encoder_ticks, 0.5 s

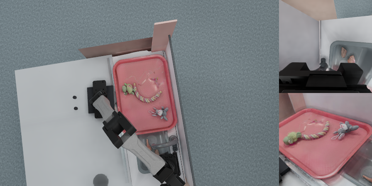R joints -50 126 103 -53 -15 37, 339 -297 77, 35 -1 -94, -93 -9 -35, 34. Camera 203 -109 1168, 0 11 -99, 100 -8 0
1478,3478,3214,1449,1875,2467,34

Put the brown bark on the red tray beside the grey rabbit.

1486,3532,3083,1585,2136,2431,41
